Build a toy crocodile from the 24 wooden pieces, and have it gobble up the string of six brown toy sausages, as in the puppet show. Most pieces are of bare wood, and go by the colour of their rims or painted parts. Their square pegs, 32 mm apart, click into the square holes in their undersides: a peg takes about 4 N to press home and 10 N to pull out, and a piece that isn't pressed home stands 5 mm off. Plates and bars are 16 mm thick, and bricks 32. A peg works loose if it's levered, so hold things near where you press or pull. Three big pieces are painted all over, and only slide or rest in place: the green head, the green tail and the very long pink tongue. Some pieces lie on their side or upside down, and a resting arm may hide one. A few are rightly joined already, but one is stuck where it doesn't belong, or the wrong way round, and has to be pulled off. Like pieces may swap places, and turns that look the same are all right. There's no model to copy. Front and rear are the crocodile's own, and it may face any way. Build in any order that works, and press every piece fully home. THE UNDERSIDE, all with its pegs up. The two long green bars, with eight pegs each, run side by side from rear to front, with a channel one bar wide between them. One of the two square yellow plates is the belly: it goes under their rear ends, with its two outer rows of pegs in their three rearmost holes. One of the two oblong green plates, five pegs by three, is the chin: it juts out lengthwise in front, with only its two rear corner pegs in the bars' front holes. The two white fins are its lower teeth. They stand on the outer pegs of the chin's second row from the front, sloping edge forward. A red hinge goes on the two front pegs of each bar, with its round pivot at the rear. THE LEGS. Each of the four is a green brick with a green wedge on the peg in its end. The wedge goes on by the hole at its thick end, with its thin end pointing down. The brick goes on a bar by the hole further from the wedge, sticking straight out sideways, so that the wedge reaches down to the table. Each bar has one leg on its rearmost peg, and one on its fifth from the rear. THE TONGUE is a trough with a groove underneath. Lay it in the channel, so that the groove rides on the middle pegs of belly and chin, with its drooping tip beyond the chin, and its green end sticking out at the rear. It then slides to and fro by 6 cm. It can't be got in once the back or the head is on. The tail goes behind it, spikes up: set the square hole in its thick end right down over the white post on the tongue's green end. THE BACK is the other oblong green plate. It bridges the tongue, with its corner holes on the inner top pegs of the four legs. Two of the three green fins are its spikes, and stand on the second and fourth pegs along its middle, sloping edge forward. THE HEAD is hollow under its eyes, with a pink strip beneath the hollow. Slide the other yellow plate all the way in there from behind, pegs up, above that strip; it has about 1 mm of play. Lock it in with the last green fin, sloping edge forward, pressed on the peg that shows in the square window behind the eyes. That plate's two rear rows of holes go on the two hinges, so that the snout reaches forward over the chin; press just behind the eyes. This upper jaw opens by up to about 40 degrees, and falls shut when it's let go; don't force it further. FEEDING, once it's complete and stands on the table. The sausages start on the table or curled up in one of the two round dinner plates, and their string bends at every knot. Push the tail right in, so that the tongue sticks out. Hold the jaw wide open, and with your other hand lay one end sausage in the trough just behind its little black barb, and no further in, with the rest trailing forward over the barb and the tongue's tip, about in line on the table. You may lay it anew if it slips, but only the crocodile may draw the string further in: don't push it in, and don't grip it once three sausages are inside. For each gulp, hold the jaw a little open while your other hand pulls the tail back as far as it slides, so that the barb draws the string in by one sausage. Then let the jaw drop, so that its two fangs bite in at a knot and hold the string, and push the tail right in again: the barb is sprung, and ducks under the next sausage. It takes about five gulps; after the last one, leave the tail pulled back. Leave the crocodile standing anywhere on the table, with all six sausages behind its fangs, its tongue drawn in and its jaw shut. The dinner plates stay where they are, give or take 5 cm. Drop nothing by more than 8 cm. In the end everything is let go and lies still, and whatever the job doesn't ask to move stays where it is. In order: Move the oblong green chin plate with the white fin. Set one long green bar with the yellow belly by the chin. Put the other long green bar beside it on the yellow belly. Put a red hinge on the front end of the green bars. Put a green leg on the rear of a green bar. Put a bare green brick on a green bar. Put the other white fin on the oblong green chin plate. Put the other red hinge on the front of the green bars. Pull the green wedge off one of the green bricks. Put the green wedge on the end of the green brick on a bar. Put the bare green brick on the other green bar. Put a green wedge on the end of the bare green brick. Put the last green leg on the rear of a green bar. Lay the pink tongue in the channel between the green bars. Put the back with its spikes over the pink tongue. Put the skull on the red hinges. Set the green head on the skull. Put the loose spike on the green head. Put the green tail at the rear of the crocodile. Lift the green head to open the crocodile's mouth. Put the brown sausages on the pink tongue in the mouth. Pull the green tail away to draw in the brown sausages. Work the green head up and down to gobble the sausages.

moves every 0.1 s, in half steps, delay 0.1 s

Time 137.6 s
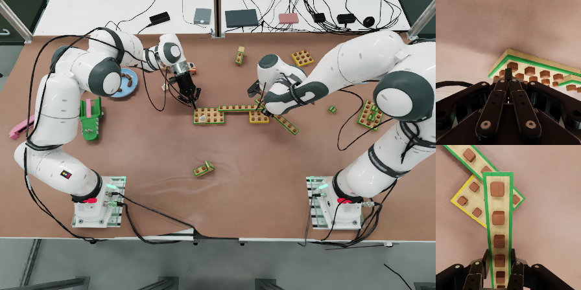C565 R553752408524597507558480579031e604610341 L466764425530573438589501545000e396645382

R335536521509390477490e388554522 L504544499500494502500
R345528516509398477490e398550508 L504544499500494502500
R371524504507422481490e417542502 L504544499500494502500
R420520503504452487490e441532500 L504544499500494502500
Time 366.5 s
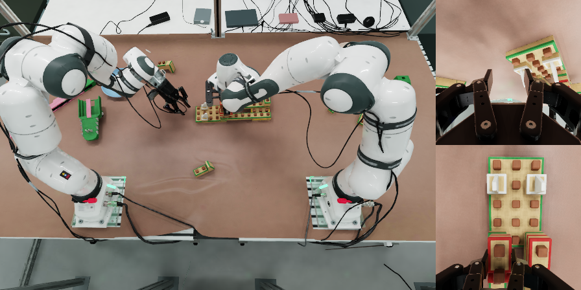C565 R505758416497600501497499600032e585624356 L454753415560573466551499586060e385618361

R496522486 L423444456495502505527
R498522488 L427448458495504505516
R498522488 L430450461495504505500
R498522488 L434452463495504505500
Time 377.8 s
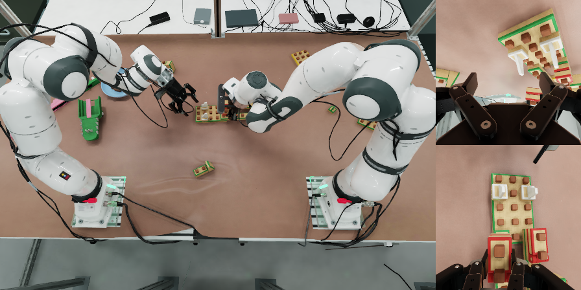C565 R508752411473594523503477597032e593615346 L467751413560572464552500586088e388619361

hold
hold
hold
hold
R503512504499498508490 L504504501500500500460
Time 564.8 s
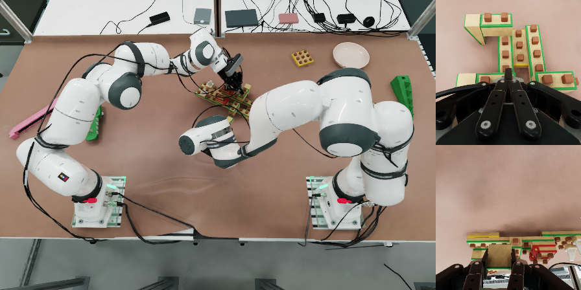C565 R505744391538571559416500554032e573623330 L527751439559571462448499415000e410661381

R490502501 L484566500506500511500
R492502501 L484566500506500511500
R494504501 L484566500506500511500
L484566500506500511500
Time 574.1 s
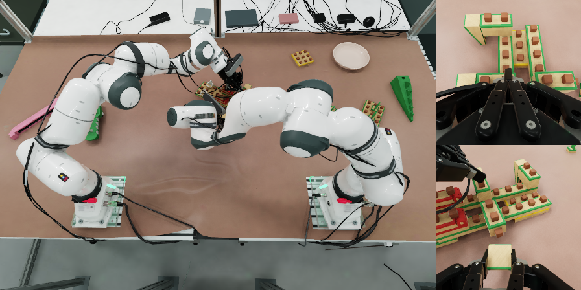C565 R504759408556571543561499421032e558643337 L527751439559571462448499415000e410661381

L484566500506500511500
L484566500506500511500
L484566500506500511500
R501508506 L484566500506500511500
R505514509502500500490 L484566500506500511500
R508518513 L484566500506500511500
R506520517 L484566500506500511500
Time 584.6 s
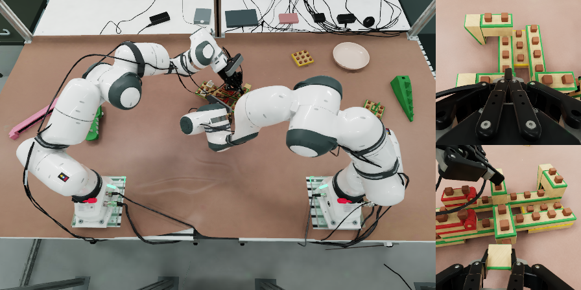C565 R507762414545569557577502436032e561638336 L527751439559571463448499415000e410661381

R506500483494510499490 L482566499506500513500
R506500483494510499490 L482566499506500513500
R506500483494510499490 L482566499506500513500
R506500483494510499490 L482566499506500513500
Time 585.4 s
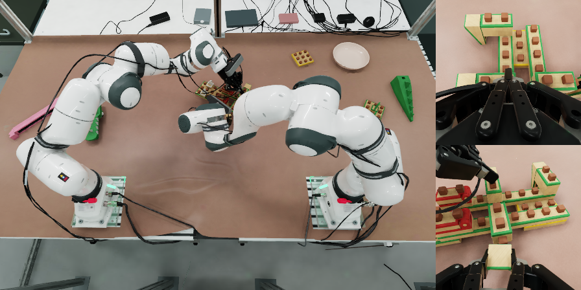C565 R508762412548570553574501433032e561639336 L527751439559571463448499415000e410661381

R502500498 L482566499506500513500
R501500496 L482566499506500513500
R501500496 L482566499506500513500
R501500496 L482566499506500513500
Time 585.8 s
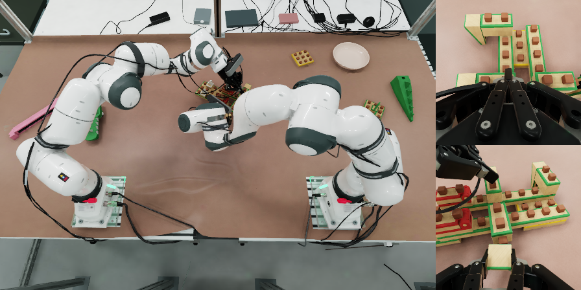C565 R508762412548570553574500433032e561639337 L527751439559571463448499415000e410661381

R503500495 L482566499506500513500
R503500495 L482566499506500513500
R503500495 L482566499506500513500
R503500495 L482566499506500513500
R503500495 L482566499506500513500
R504500497 L482566499506500513500
R502500498 L482566499506500513500
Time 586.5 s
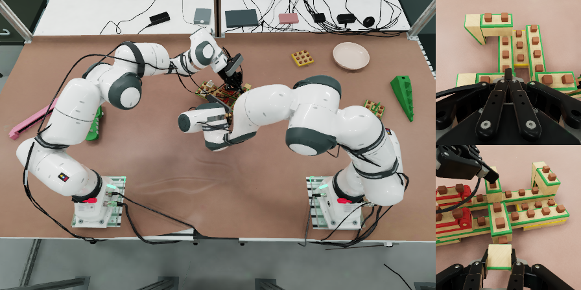C565 R508762412548571553574500433032e561639337 L527751439559571463448499415000e410661381

L482566499506500513500
L482566499506500513500
L482566499506500513500
L482566499506500513500
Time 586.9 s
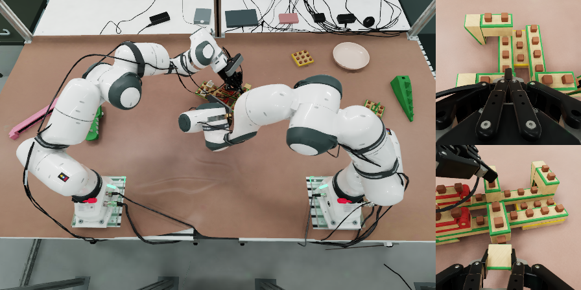C565 R508762412547571552574500433032e561638337 L527751439559571463448499415000e410661381

L482566499506500513500
L482566499506500513500
R503502506 L482566499506500513500
R505504509 L482566499506500513500
R506504511 L482566499506500513500
R508504513 L482566499506500513500
R508504515 L482566499506500513500
R510504517 L482566499506500513500
R510504517 L482566499506500513500
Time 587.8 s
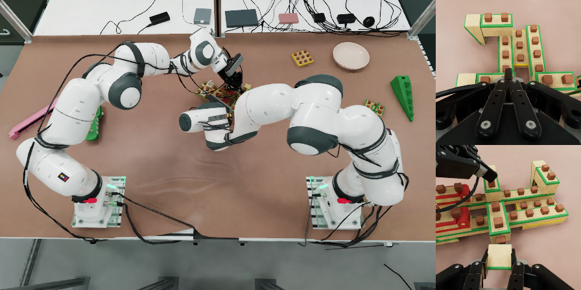C565 R508762412547571552574500433032e561638337 L527751439559571463448499415000e410661381

R508504517 L482566499506500513500
R510504513 L482566499506500513500
R512504512 L482566499506500513500
R514504510 L482566499506500513500
R517504508 L482566499506500513500
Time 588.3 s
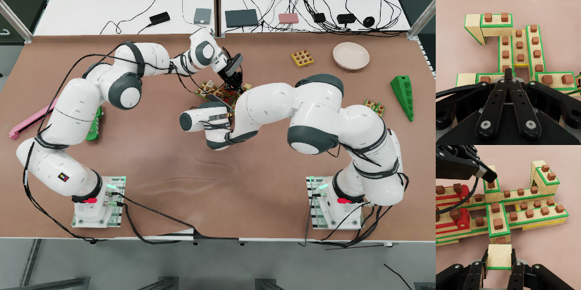C565 R509762412546572552574500433032e562637337 L527751439559571463448499415000e410661381

R519504507 L482566499506500513500
R521504505 L482566499506500513500
R523504505 L482566499506500513500
R523504505 L482566499506500513500
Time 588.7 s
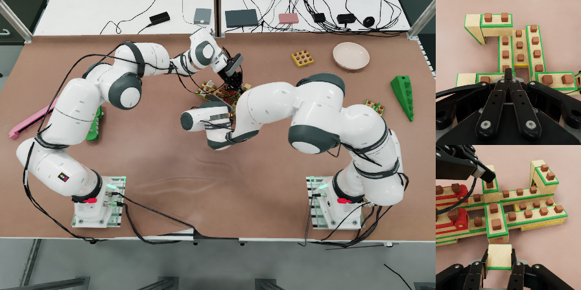C565 R510762412546572551574500433032e562637337 L527751439559571463448499415000e410661381

R519504507 L482566499506500513500
R519504507505500495490 L482566499506500513500
R518502510505500495490 L482566499506500513500
R516502510505500495490 L482566499506500513500
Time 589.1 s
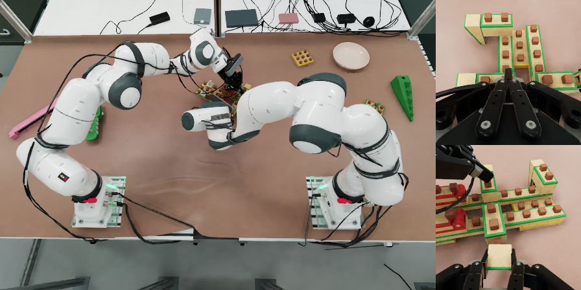C565 R510762411546573551575500433032e563636337 L527751439559571463448499415000e410661381

R516502510505500495490 L482566499506500513500
R516502510505500495490 L482566499506500513500
R516502510505500495490 L482566499506500513500
R516502510505500495490 L482566499506500513500
R516502510505500495490 L482566499506500513500
R516502510505500495490 L482566499506500513500
R514504512505500495490 L482566499506500513500
R510504515505500495490 L482566499506500513500
R506504517505500495490 L482566499506500513500
R503506522505500495490 L482566499506500513500
R499506522505500495490 L482566499506500513500
R497506525505500495490 L482566499506500513500
R496506527505500495490 L482566499506500513500
R494506527505500495490 L482566499506500513500
R492506529505500495490 L482566499506500513500
R488506530505500495490 L482566499506500513500
R490506530505500495490 L482566499506500513500
R490506530505500495490 L482566499506500513500
R490506530506500497490 L482566499506500513500
R490506530506500497490 L482566499506500513500
R490506530506500497490 L482566499506500513500
R490506530506500497490 L482566499506500513500
R490506530506500497490 L482566499506500513500
R494506527 L482566499506500513500
R497506521 L482566499506500513500
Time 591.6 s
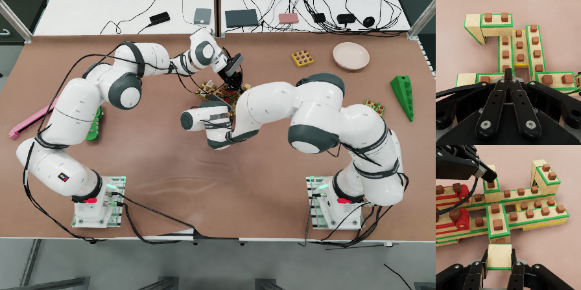C565 R509762413546572552574500433032e562637337 L527751439559571463448499415000e410661381

R500506516 L482566499506500513500
R500506516 L482566499506500513500
R500506516 L482566499506500513500
R508506515 L482566499506500513500
R514508514 L482566499506500513500
R516508514 L482566499506500513500
R518508512 L482566499506500513500
R522508511 L482566499506500513500
R524508511 L482566499506500513500
R525508509 L482566499506500513500
R527508508 L482566499506500513500
R529508506 L482566499506500513500
R531508506 L482566499506500513500
R535508505 L482566499506500513500
R537508503 L482566499506500513500
R539508503 L482566499506500513500
R541508502 L482566499506500513500
R541508502 L482566499506500513500
R541508502 L482566499506500513500
R541508502 L482566499506500513500
R541508502 L482566499506500513500
R541508502 L482566499506500513500
R541508502 L482566499506500513500
R541508502 L482566499506500513500
R541508502 L482566499506500513500
R541508502 L482566499506500513500
R541508502 L482566499506500513500
R533506501502500498490 L482566499506500513500
R524504501 L482566499506500513500
R518502499 L482566499506500513500
R512502500500500500490 L482566499506500513500
R508500499 L482566499506500513500
R506500499 L482566499506500513500
R508500499 L482566499506500513500
R512500496 L482566499506500513500
R514500496 L482566499506500513500
R516500496 L482566499506500513500
R516500496 L482566499506500513500
R516500496 L482566499506500513500
R516500496 L482566499506500513500
R516500496 L482566499506500513500
R516500496 L482566499506500513500
R516500496 L482566499506500513500
R516500496 L482566499506500513500
R516500496 L482566499506500513500
R516500496 L482566499506500513500
R516500496 L482566499506500513500
R516500496 L482566499506500513500
R516500496 L482566499506500513500
R509498491500498500490 L482566499506500513500
R504498487500494498490 L482566499506500513500
R500496486502492498490 L482566499506500513500
R496496484502492498490 L482566499506500513500
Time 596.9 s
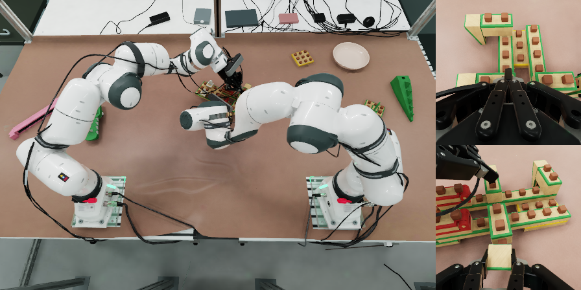C565 R509762413546572552574500433032e562638338 L527751439559571463448499415000e410661381

R497496482502484498490 L482566499506500513500
R499496482502476500490 L482566499506500513500
R502498484502472500490 L482566499506500513500
R504498485500472502490 L482566499506500513500
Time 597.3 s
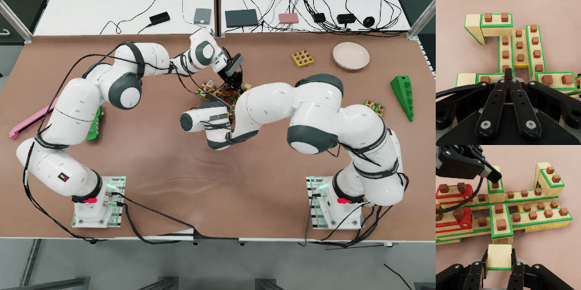C565 R508762413545571555578499438032e562637337 L527751439559571463448499415000e410661381

R506500487501478504490 L482566499506500513500
R507500489501484504490 L482566499506500513500
R507498491500488502490 L482566499506500513500
R507498491500490502490 L482566499506500513500
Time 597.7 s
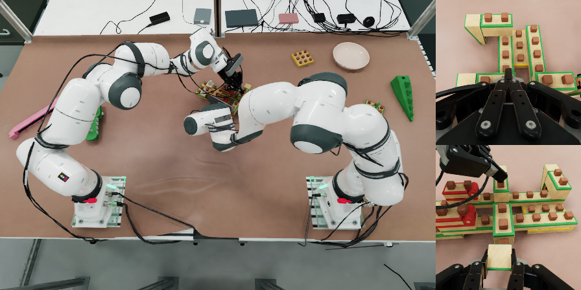C565 R508762413541571557582499443032e563635337 L527751439559571463448499415000e410661381

R507498491500492502490 L482566499506500513500
R507498491500492502490 L482566499506500513500
R507498491500492502490 L482566499506500513500
R507498491500492502490 L482566499506500513500
R507498491500492502490 L482566499506500513500
R507498491500492502490 L482566499506500513500
R507498491500492502490 L482566499506500513500
R507498491500492502490 L482566499506500513500
R507498491500492502490 L482566499506500513500
R507498491501494504490 L482566499506500513500
R506492487501494504490 L482566499506500513500
R503486481501494504490 L482566499506500513500
R503486481501494504490 L482566499506500513500
R504486483500494502490 L482566499506500513500
R504486483500494502490 L482566499506500513500
R504486483500494502490 L482566499506500513500
R504490483500494502490 L482566499506500513500
R504492485502494502490 L482566499506500513500
R506494487502494502490 L482566499506500513500
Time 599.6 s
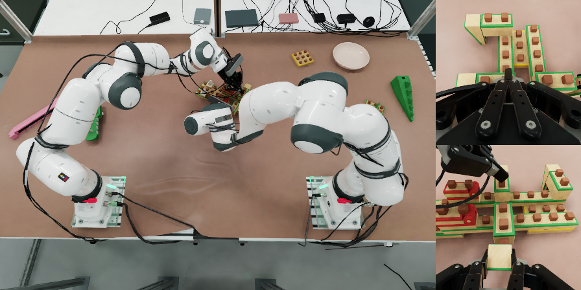C565 R508762413540571557583499444032e563635337 L527751439559571463448499415000e410661381

R506496487502494502490 L482566499506500513500
R507496489 L482566499506500513500
R507496489 L482566499506500513500
R507498491 L482566499506500513500
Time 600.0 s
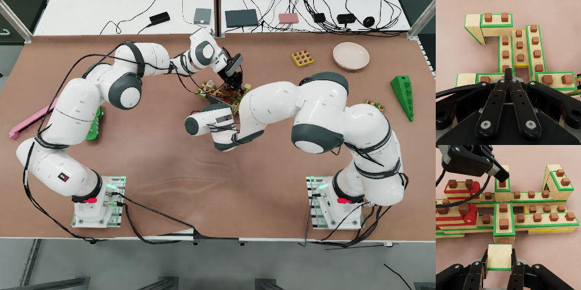C565 R508762413540571558583499444032e564635336 L527751439559571463448499415000e410661381

R507498491 L482566499506500513500
R507498491 L482566499506500513500
R507498491 L482566499506500513500
R507498491 L482566499506500513500
R507498491 L482566499506500513500
R507498491 L482566499506500513500
R507498491 L482566499506500513500
R507498491 L482566499506500513500
R507498491 L482566499506500513500
R507498491 L482566499506500513500
R507498491 L482566499506500513500
R507498491 L482566499506500513500
R507498491 L482566499506500513500
R506488487 L482566499506500513500
R504478483 L482566499506500513500
R501470482 L482566499506500513500
R501460478 L482566499506500513500
R501468482 L482566499506500513500
R502476486 L482566499506500513500
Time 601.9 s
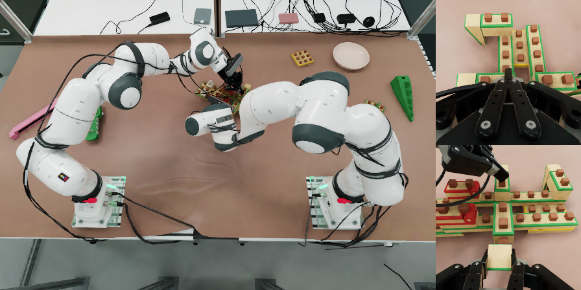C565 R508762412539572558583499445032e564634336 L527751439559571463448499415000e410661381

R505480489 L482566499506500513500
R505486491 L482566499506500513500
R503492495 L482566499506500513500
R501492496 L482566499506500513500
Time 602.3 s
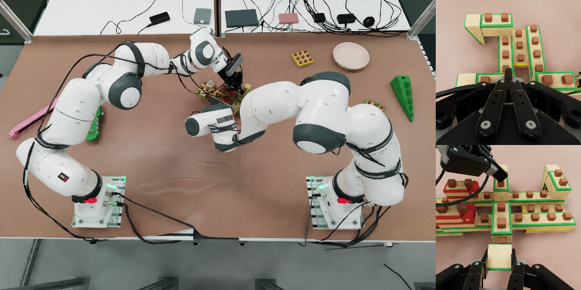C565 R509762412539572557583498445032e564634336 L527751439559571463448499415000e410661381

R500494498 L482566499506500513500
R500494500 L482566499506500513500
R500496500 L482566499506500513500
R500498502 L482566499506500513500
L482566499506500513500
L482566499506500513500
L482566499506500513500
L482566499506500513500
L482566499506500513500
L482566499506500513500
L482566499506500513500
L482566499506500513500
L482566499506500513500
L482566499506500513500
L482566499506500513500
L482566499506500513500
R503498504 L482566499506500513500
R503498508 L482566499506500513500
R505498509 L482566499506500513500
R508498511 L482566499506500513500
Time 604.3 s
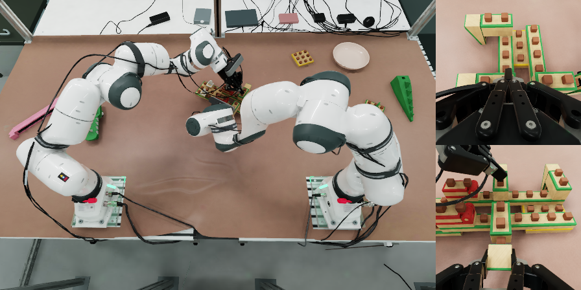C565 R509762412539572558584499445032e564634336 L527751439559571463448499415000e410661381

R508498511 L482566499506500513500
R510498513 L482566499506500513500
R510498517 L482566499506500513500
R513498520 L482566499506500513500
R513498520 L482566499506500513500
R513498520 L482566499506500513500
R513498520 L482566499506500513500
R513498520 L482566499506500513500
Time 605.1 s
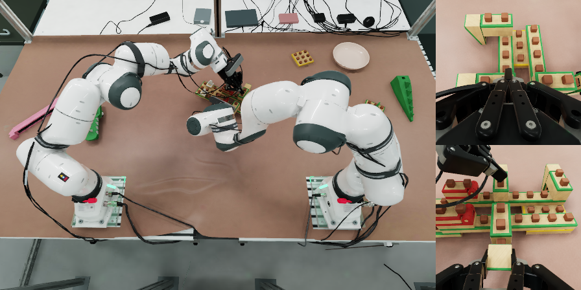C565 R509762412539572558584499445032e564634336 L527751439559571463448499415000e410661381

R513498520 L482566499506500513500
R513498520 L482566499506500513500
R513498520 L482566499506500513500
R513498520 L482566499506500513500
R513498520 L482566499506500513500
R513498518 L482566499506500513500
R507490509 L482566499506500513500
R500480498 L482566499506500513500
R494472489 L482566499506500513500
R489464479 L482566499506500513500
R491470481 L482566499506500513500
R494476485 L482566499506500513500
R498478488 L482566499506500513500
R501484494502498500490 L482566499506500513500
R504488497 L482566499506500513500
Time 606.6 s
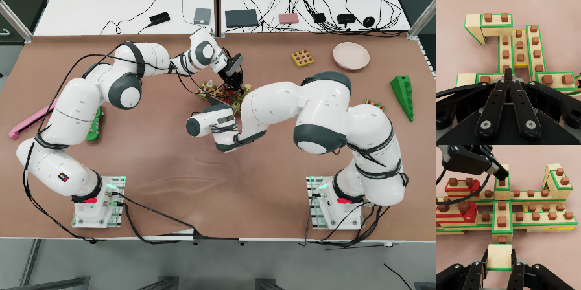C565 R508762411538572558584499446032e564633336 L527751439559571463448499415000e410661381

R504490497 L482566499506500513500
R502490500 L482566499506500513500
R500490502 L482566499506500513500
R503492504 L482566499506500513500
